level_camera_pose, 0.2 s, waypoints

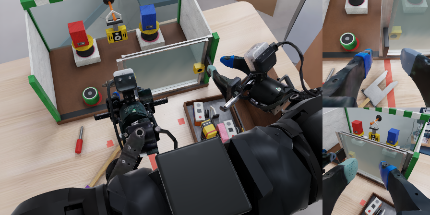R 119 507 380, -68 21 71, 72 0 69, 32. L -85 620 383, -24 50 83, 96 0 28, 36. Camera 787, 0 88 48, 100 0 0
R530627345432521571572500569032 L479655346476550583596500528036

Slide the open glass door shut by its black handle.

R530627345432521570572500569032 L479659349475550583596501528035
